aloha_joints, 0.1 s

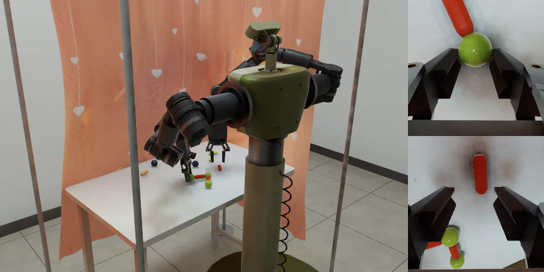R joints 13 115 -55 -59 -27 -52 -87, 392 -102 58, -14 9 -99, -67 -74 2, 42. L joints -128 -101 150 -79 -38 103 69, 386 87 26, -12 -12 -99, -69 72 0, 33. Camera -988 1149 863, 72 -60 -34, -64 -77 0
[-2.241, -1.764, 2.616, -1.372, -0.667, 1.793, 1.203, 0.42, 0.229, 2.005, -0.952, -1.033, -0.463, -0.902, -1.511, 0.54]

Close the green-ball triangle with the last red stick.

[-2.241, -1.764, 2.616, -1.372, -0.667, 1.793, 1.203, 0.29, 0.242, 2.000, -1.006, -1.027, -0.384, -0.891, -1.646, 0.56]
